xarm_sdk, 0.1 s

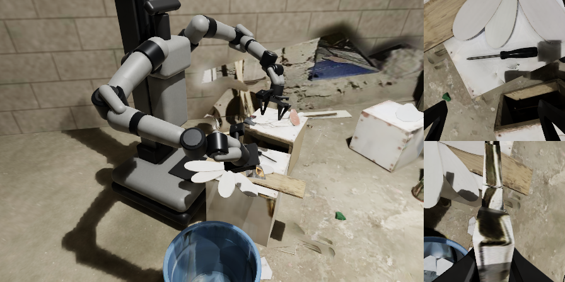R 529 -256 547, 15 59 -79, 87 30 39, 22. L 470 141 525, 1 -30 -95, -92 36 -12, 89. Base. Camera 723 -850 1064, -40 72 -56, 87 48 0
right.set_servo_cartesian([528.8, -255.9, 546.8, 153.5, -28.0, 122.3])
right.set_gripper_position(207)
left.set_servo_cartesian([470.4, 141.2, 525.0, -172.6, -15.8, -113.3])
left.set_gripper_position(844)
base.move(0.0, 0.0, 0.0)

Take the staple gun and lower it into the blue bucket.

right.set_servo_cartesian([526.2, -281.4, 538.6, 158.3, -25.7, 115.5])
right.set_gripper_position(0)
left.set_servo_cartesian([465.5, 138.2, 518.7, -172.2, -15.4, -115.4])
left.set_gripper_position(850)
